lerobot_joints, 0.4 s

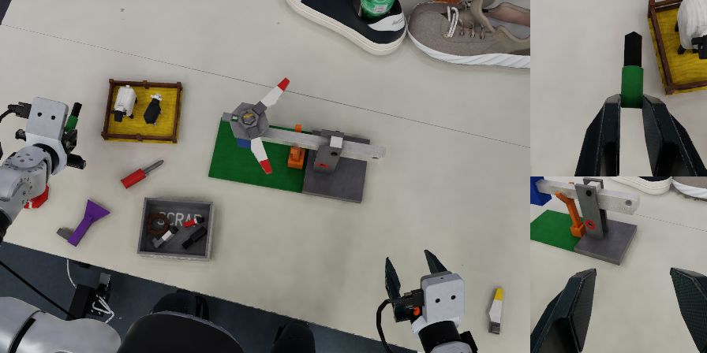R joints 24 -48 -44 -38 54 46 32, 247 -226 151, 83 43 -36, 46 -89 -1, 54. L joints -39 93 -54 7 -95 24 6, 322 351 75, 69 14 -71, 7 -99 -12, 15. Camera 79 -60 947, 28 8 -96, 27 -96 0
{"right_j1.pos": 24.4, "right_j2.pos": -47.7, "right_j3.pos": -44.3, "right_j4.pos": -37.7, "right_j5.pos": 54.4, "right_j6.pos": 45.7, "right_j7.pos": 31.6, "right_grip.pos": 66, "left_j1.pos": -39.1, "left_j2.pos": 93.4, "left_j3.pos": -54.0, "left_j4.pos": 7.0, "left_j5.pos": -94.8, "left_j6.pos": 24.3, "left_j7.pos": 6.1, "left_grip.pos": 18}

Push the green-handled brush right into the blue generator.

{"right_j1.pos": 24.4, "right_j2.pos": -47.7, "right_j3.pos": -44.3, "right_j4.pos": -37.7, "right_j5.pos": 54.4, "right_j6.pos": 45.7, "right_j7.pos": 31.6, "right_grip.pos": 66, "left_j1.pos": -39.2, "left_j2.pos": 95.1, "left_j3.pos": -54.7, "left_j4.pos": -3.0, "left_j5.pos": -79.6, "left_j6.pos": 17.9, "left_j7.pos": 1.2, "left_grip.pos": 0}
